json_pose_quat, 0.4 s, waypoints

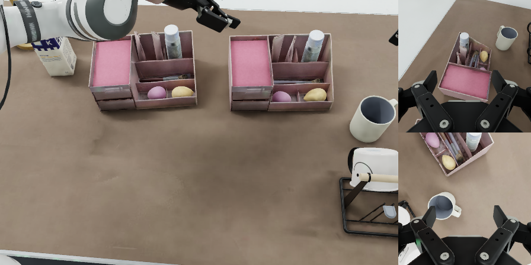R 617 -336 262, 9 19 -98, 90 -43 0, 87. L 634 11 280, 26 -75 -61, -94 -33 1, 88. Camera -5 -3 863, 50 8 -86, 9 -99 -4
{"right": {"position": [0.617, -0.336, 0.262], "rotation": [0.057, -0.842, -0.529, -0.088], "gripper": 0.087}, "left": {"position": [0.634, 0.011, 0.280], "rotation": [0.256, 0.734, -0.517, 0.358], "gripper": 0.088}}

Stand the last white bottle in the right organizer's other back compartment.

{"right": {"gripper": 0.088}, "left": {"position": [0.617, 0.019, 0.272], "rotation": [0.247, 0.740, -0.523, 0.344], "gripper": 0.087}}
